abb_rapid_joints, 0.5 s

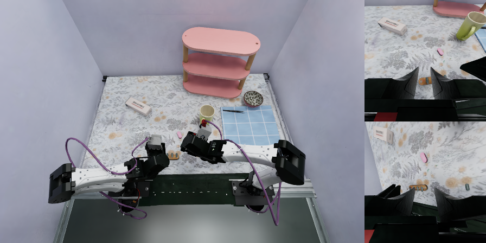R joints 68 83 50 -20 29 76, 185 14 97, 66 31 -69, -12 -86 -50, 55. L joints -73 47 18 -11 -60 -38, 189 151 102, 94 -11 -31, -11 -99 3, 33. Camera -177 29 949, 51 1 -86, 0 -100 -1
T_ROB_R: MoveAbsJ [68.3,82.8,50.3,-20.0,29.2,76.2], vmax, fine, tool0;
T_ROB_R: g_MoveTo 54.6;
T_ROB_L: MoveAbsJ [-73.1,47.2,18.5,-11.3,-60.3,-38.0], vmax, fine, tool0;
T_ROB_L: g_MoveTo 33.3;

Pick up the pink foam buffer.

T_ROB_R: MoveAbsJ [74.3,80.2,44.1,-23.1,43.0,67.4], vmax, fine, tool0;
T_ROB_R: g_MoveTo 26.2;
T_ROB_L: MoveAbsJ [-46.3,52.3,14.0,18.5,-11.1,-5.8], vmax, fine, tool0;
T_ROB_L: g_MoveTo 54.8;
